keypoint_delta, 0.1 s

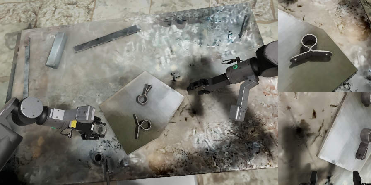R 148 729 293, -66 76 1, -76 -66 2, 54. L -201 751 159, 60 80 -5, -7 -1 -100, 36. Camera 820, -8 93 37, 100 8 0

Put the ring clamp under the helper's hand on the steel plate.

R500500500503503500496497500 L547503538506499533502498461
